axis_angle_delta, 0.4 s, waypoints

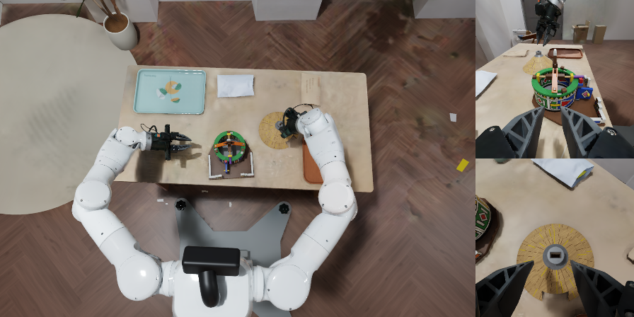R 609 -239 122, 33 36 -87, 74 -67 0, 46. L 498 170 152, 11 -90 -42, -99 -12 0, 19. Camera 112 -71 1398, 26 2 -97, 5 -100 -1

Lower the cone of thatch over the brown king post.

right position: 1.7 1.3 -3.6; rotation: 1.00 -0.07 0.02 0.6; gripper: 4.6
left position: 0.0 0.0 0.0; gripper: 2.0
